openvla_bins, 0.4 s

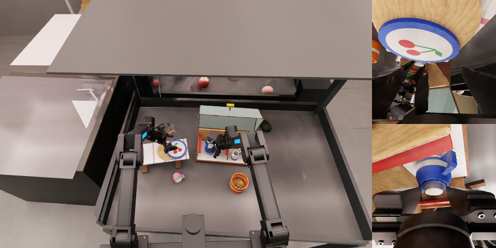R 153 132 1272, -54 19 82, -47 74 -48, 45. L -71 100 1207, 71 26 66, -33 -70 63, 83. Camera 1219, -2 -57 -82

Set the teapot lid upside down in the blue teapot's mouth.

128 128 128 128 127 128 182 128 128 128 128 128 128 255
